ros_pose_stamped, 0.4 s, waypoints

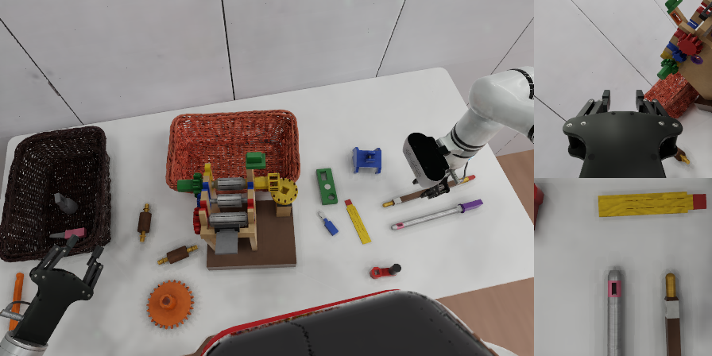R 378 -374 60, 1 0 -100, 100 9 1, 29. L 322 282 242, 81 -58 10, -36 -62 -69, 34. Camera 112 38 792, 44 -10 -89, -21 -98 0
right_pose: {position: {x: 0.3783, y: -0.3735, z: 0.0603}, orientation: {x: 0.673, y: 0.739, z: 0.002, w: 0.005}}
right_gripper: {position: 0.0286}
left_pose: {position: {x: 0.3216, y: 0.2818, z: 0.2418}, orientation: {x: -0.514, y: 0.432, z: -0.739, w: 0.054}}
left_gripper: {position: 0.0343}

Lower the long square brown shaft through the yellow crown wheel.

right_pose: {position: {x: 0.3780, y: -0.3727, z: 0.0184}, orientation: {x: 0.673, y: 0.740, z: 0.000, w: 0.003}}
right_gripper: {position: 0.0282}
left_pose: {position: {x: 0.3216, y: 0.2817, z: 0.2417}, orientation: {x: -0.514, y: 0.432, z: -0.739, w: 0.054}}
left_gripper: {position: 0.0344}
